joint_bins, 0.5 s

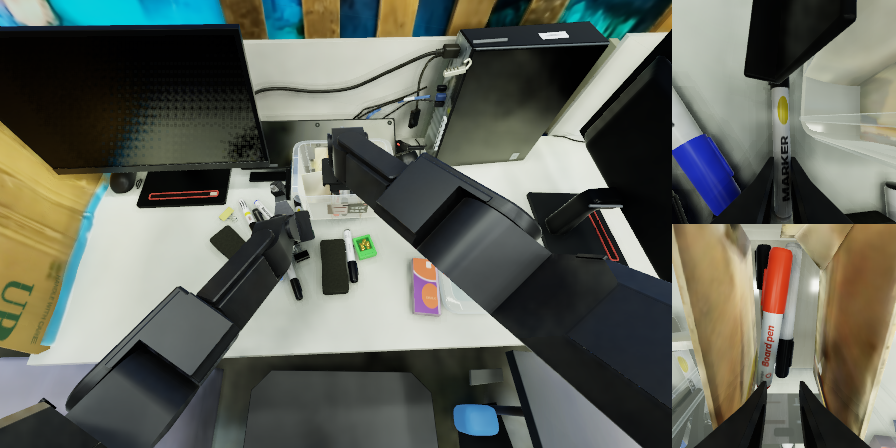R joints -46 -9 49 -33 -37 -29 69, 645 4 77, 7 0 -100, 7 -100 1, 25. L joints 16 -9 -33 69 41 30 -35, 581 113 18, 55 -15 -82, 13 -96 26, 12. Torso joints 12. Base. Camera 220 22 653, 50 0 -86, 1 -100 0

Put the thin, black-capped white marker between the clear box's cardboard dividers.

140 141 130 78 141 103 128 63 118 118 128 161 126 141 112 18 128 128 128 128
